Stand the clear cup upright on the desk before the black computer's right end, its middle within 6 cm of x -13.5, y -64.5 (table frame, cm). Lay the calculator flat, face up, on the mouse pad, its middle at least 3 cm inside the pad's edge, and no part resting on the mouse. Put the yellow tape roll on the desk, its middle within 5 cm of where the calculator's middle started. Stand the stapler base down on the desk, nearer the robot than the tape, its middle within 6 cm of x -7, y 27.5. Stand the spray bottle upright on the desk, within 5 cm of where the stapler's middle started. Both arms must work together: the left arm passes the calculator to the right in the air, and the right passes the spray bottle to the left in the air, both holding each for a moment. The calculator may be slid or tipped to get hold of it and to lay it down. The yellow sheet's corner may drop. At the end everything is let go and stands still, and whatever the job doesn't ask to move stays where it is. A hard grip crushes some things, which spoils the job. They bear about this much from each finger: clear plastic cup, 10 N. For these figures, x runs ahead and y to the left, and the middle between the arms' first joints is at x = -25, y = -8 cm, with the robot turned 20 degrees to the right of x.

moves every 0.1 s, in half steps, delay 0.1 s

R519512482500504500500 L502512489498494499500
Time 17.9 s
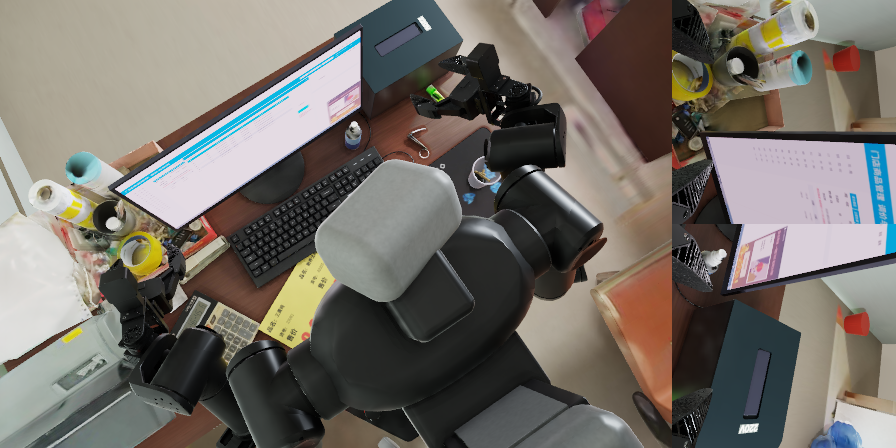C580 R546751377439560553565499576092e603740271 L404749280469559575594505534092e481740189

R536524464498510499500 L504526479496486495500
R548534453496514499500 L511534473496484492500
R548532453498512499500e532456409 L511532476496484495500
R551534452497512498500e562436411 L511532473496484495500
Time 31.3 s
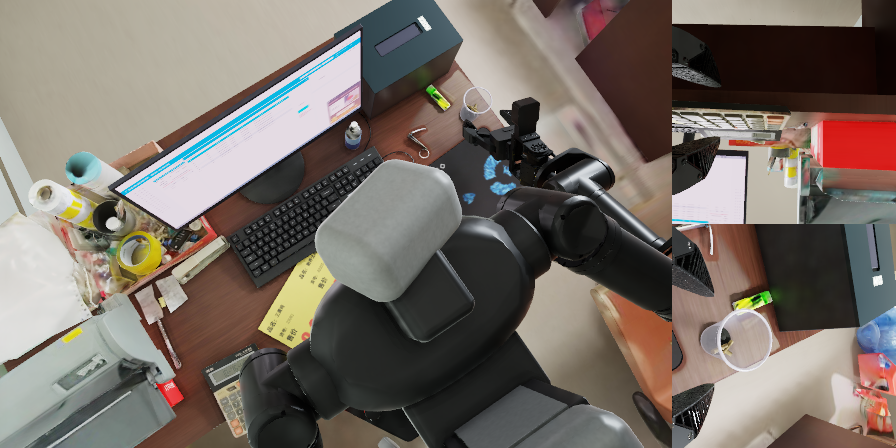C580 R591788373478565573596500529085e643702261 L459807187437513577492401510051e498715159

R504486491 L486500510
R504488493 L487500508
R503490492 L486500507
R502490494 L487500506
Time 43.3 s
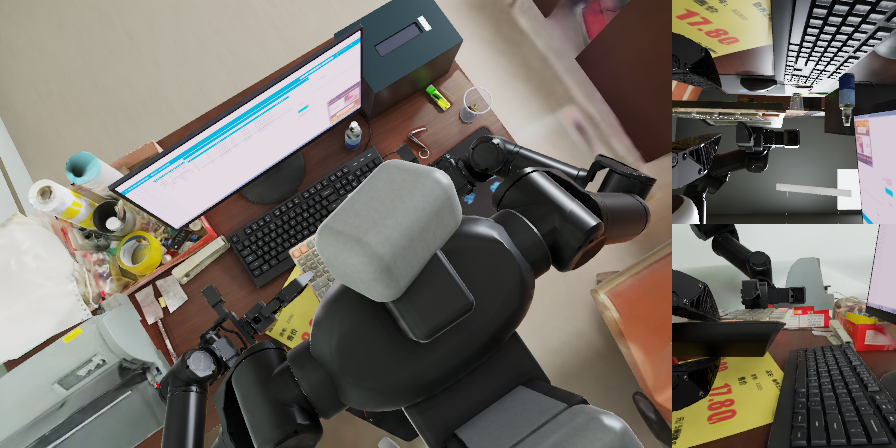C580 R515779288421529446524596515035e630721300 L489777270573508568505400506044e444713170

R559490537501508498490 L441492487487496523500
R561494531501516498490 L442492500484496528500
R568506521501524496490 L446486505484496530500
R570510518500528493490 L445488507483496532500e493452481
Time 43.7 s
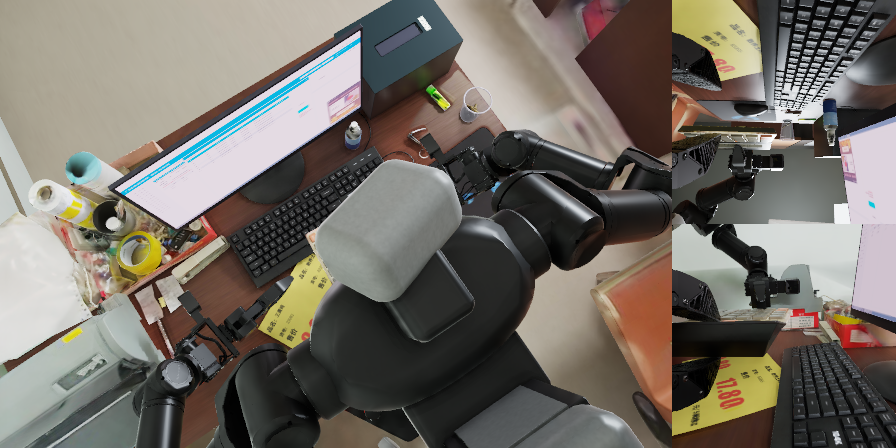C580 R526777295416528453525596513035e639711298 L476777267568528568523404517044e438700166

R573512513498530492490 L448488506484496530500e503466481
R571510516499530494490 L443486510484494530500
R571512516499530494490e524460417 L443486510484494530500
R570512518499532494490e515464416 L443484510484496530500
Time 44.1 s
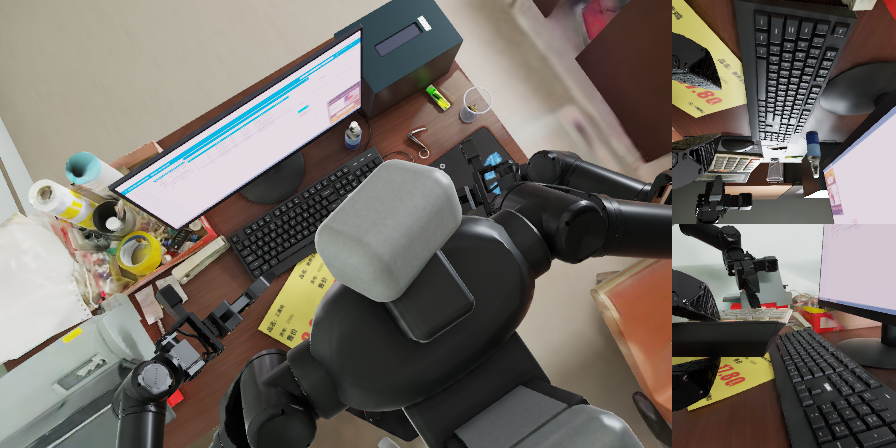C580 R539779299409531472531595507035e647700286 L465776267556551565542415531044e437692163

R570510521501532496490 L440488510484496530500
R570512521501532496490 L438490514486494532500
R572514519499532494490 L438494514486496529500
R570514518499532494490 L438496514487496527500
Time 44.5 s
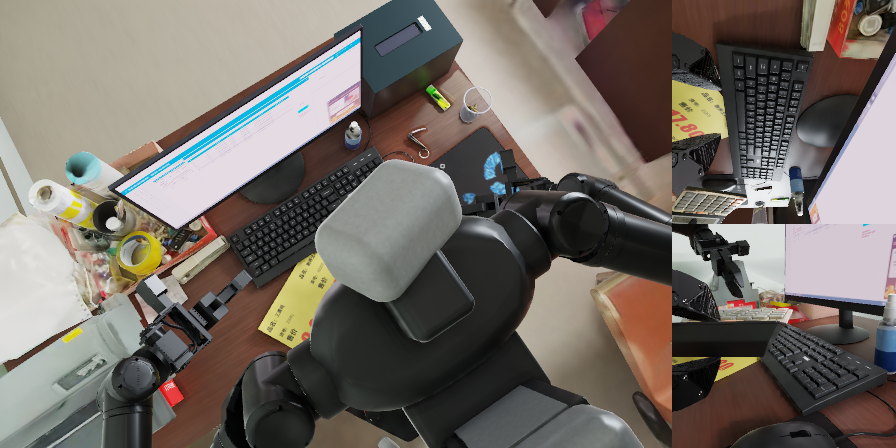C580 R553780304406533493533594499035e649693271 L452775269541570559558430542044e436689162

R570512521500530493490 L434500516488496525500
R570512521499530494490 L437502515490496522500
R569510522499532494490e486484442 L435506514488498521500
R570512521499532494490e482488440 L435508514489498519500
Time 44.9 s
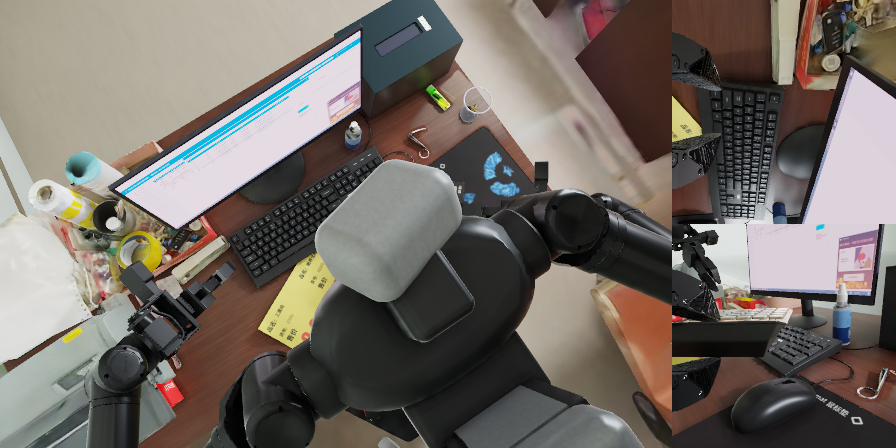C580 R566782308408536514535593491035e648688260 L439776271526581552567446550044e431687166

R569510522501532496490 L434508516491498521500e471490529
R569512522500532493490 L436510513489496519500
R569510520499532494490 L438510514489496519500
R570510521499532494490 L436510513489496519500
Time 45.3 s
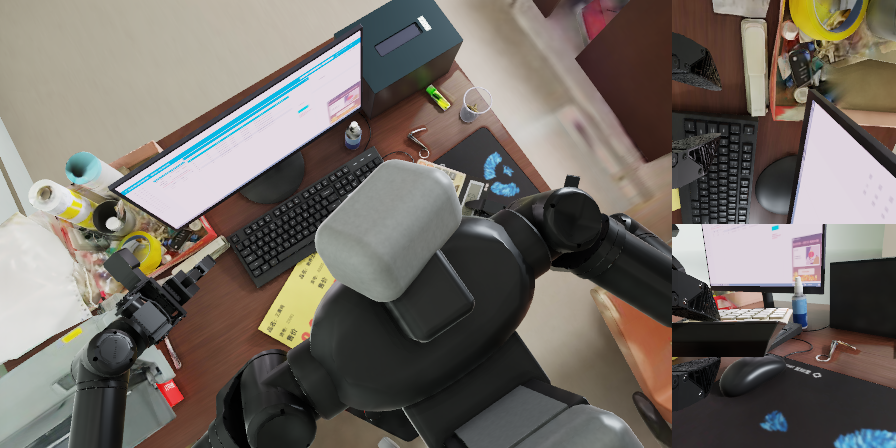C580 R580784313414539534535592482035e644686249 L426778274513588546573460555044e425684172

R570512521501532496490 L437512511488498518500
R570512521501530496490 L437512511488498518500
R569512520499530494490 L436512513489498519500
R569510522499532494490 L439512512489496519500
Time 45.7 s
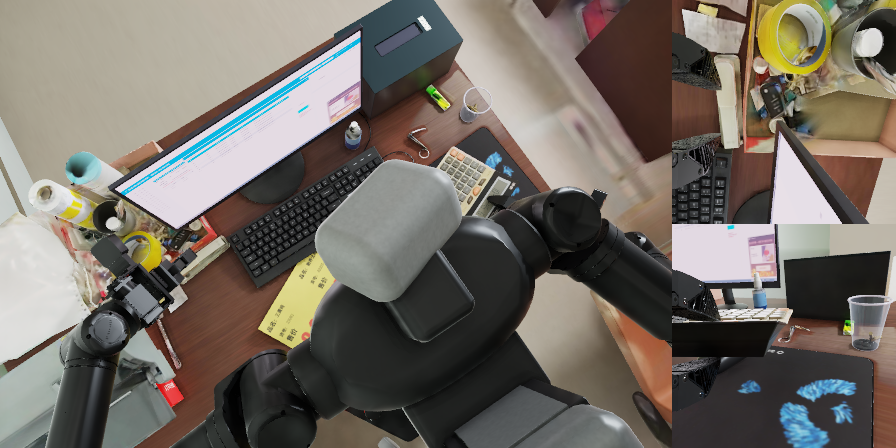C580 R592786316424541550532591475035e641685243 L415780276501592540576473559044e419679179

R569516520499530494490 L440512518489496517500
R564520519499528494490 L445514521488498514500
R537514513501516496490e503496502 L465510513493500510500
R516522506498506496490e512500518 L475508512496500507500
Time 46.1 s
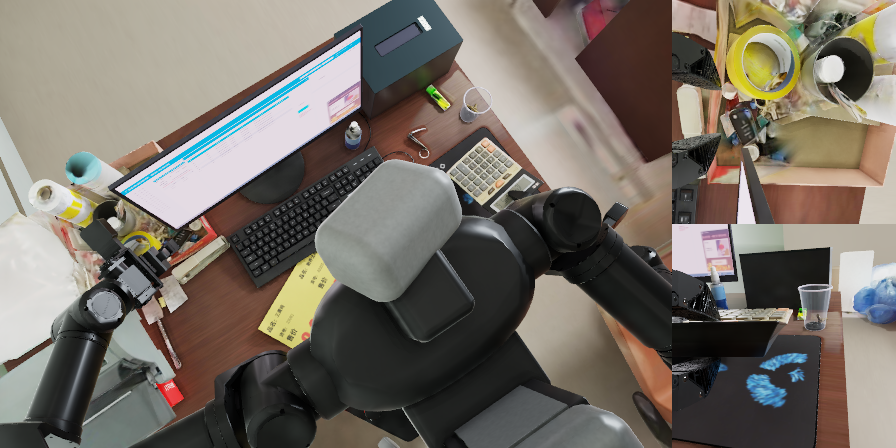C580 R606788320438544565529590467035e637686239 L402782280489593534577486563044e413672190

R501534498495500497490 L473510515496498507500
R503536499 L469508520496500507500
R501528503498500496490 L477506516
R501524503 L481504514498500503500
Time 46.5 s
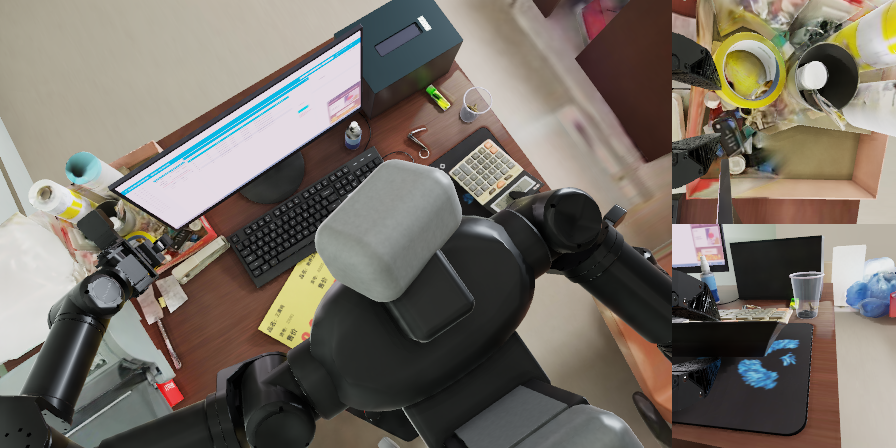C580 R608794321441546566530589465035e639688241 L396784283484594530577492563044e410669199

R499518502e511504517 L482502512
R502516501e511500519 L486502510498498503500
R499514497497498498490 L489502509
R499514497 L493502507
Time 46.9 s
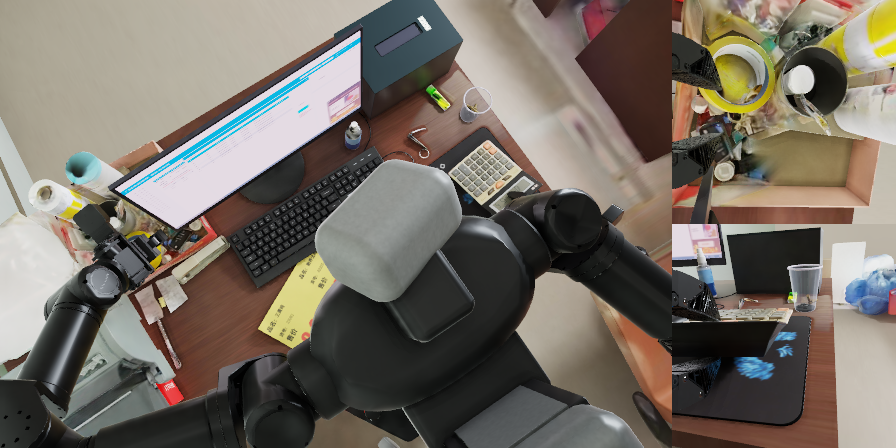C580 R608798321442547566531588464035e640689244 L393784285482594529577495564044e409668203

R499510502 L491502506
R501510503 L492500509499500502500
R501510503 L493500507
R499506502 L497500505
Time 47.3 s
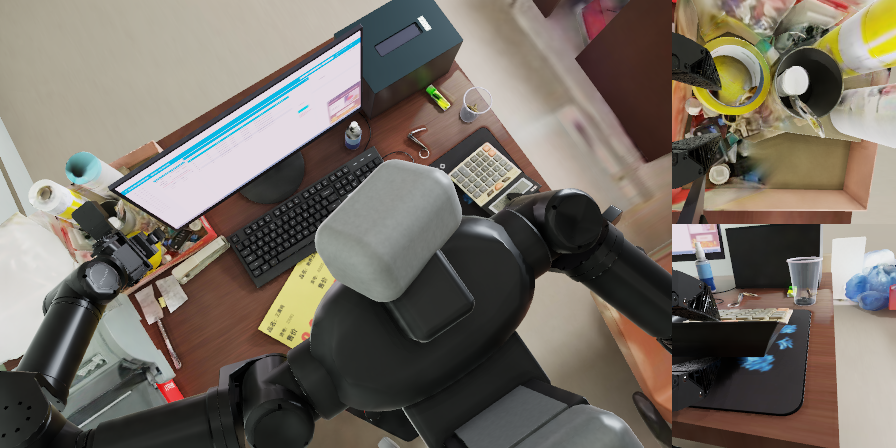C580 R609800321442548566532587463035e640690244 L391785286481594528577496564044e409667205

hold
hold
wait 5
R500500500498500499516 L501506503504500498490
R500500500498500499516 L499512504507500493490
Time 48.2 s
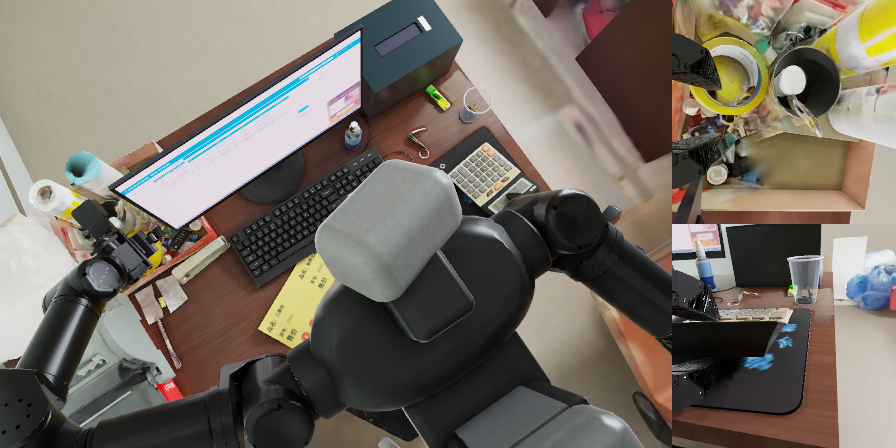C580 R609800321442549565532587463035e640691245 L391785287481594529577496564043e409667206

R499498502500500500514 L497518501503500495492
R500500500500500500506 L493522500
R509500489 L498522503
R518500481 L496522502
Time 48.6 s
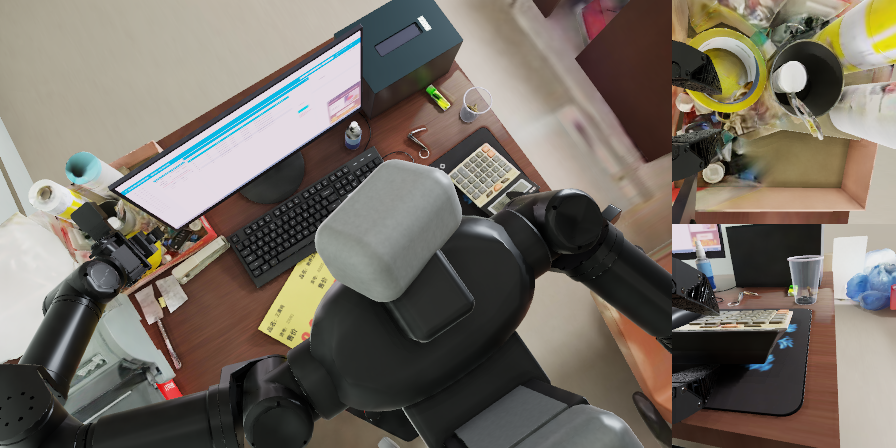C580 R609800322442548565532587464049e640690245 L391788288484594531577492564034e409668208

R526498472 L496524502
R524494471 L495524504
R526472469 L498522503
R524452471 L498518503
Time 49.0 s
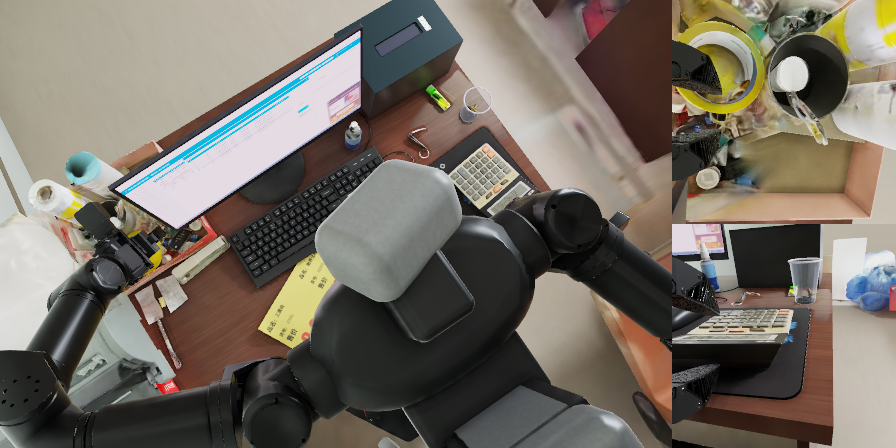C580 R613798317442548565532588464049e640688244 L390793289484594531577492564034e408669211

R522452474 L499514502
R512458486 L497510501
R503462495e507456500 L500508500
R499466497e507460504 L499508502
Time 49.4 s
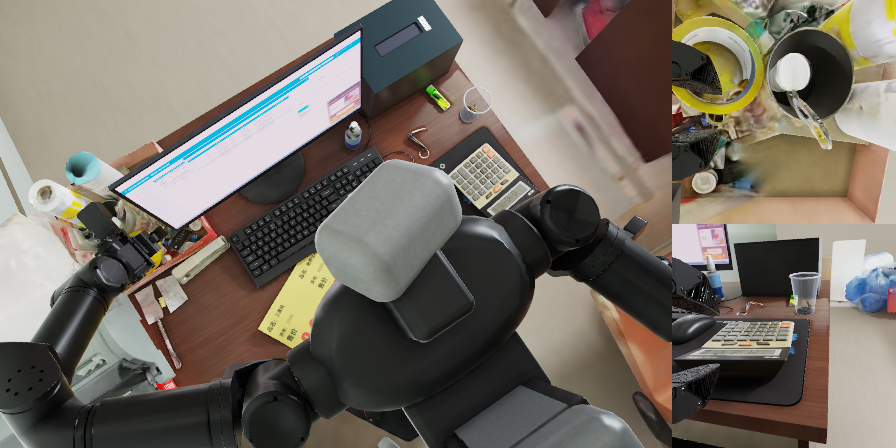C580 R616789314442548566532588464049e641679242 L390795290484594531577492564034e408670214

R499474494 L499506502
R499480497 L497504501
R500482500 L500504500
R499486497
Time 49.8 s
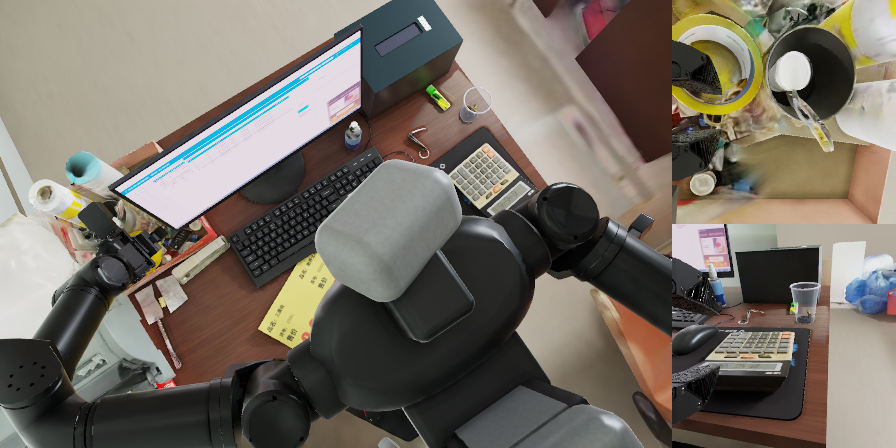C580 R616784314442548565532587464049e642673242 L390796290484594531577492564034e408671214

R502490497 L500502500
R501490498 L499502502
R501490498e504482508
R499490497e506480509 L500502500
